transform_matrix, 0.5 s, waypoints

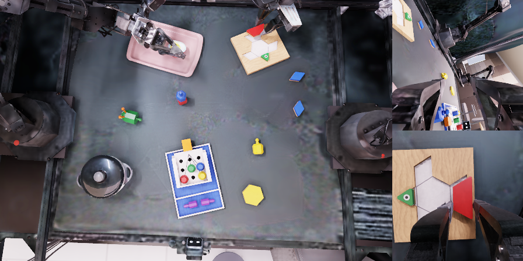R 324 -177 42, -19 45 -87, 91 42 2, 25. L 191 58 124, -42 -91 1, -30 15 94, 37. Camera -104 4 708, 15 1 -99, 4 -100 0
right matrix: -0.372 0.908 -0.193 0.324 0.787 0.419 0.453 -0.177 0.492 0.016 -0.870 0.042; gripper: 0.025
left matrix: 0.856 -0.299 -0.421 0.191 -0.395 0.146 -0.907 0.058 0.333 0.943 0.007 0.124; gripper: 0.037

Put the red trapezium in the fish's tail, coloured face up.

right matrix: -0.371 0.904 -0.211 0.320 0.783 0.427 0.453 -0.176 0.499 0.003 -0.866 0.037; gripper: 0.015
left matrix: 0.856 -0.299 -0.421 0.192 -0.395 0.146 -0.907 0.058 0.333 0.943 0.007 0.124; gripper: 0.038
